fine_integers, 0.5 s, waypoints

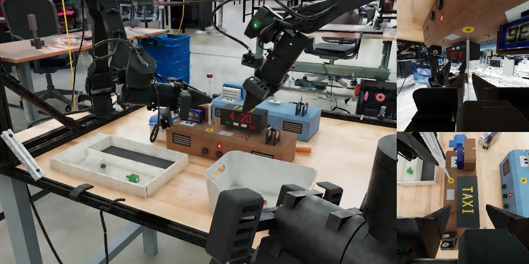R -19 -64 139, 0 49 -87, 100 -1 0, 67. L -75 36 155, 69 -71 -18, 72 70 0, 12. Camera -844 -372 426, 81 45 -38, 49 -87 -1
-1924,-6388,13912,-19443,-19187,-5124,6700,-7537,3582,15532,6991,16439,-5766,1174

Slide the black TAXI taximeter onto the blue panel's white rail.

-2007,-4706,10998,-19411,-19155,-5074,6608,-7515,3604,14791,6991,16446,-5782,0
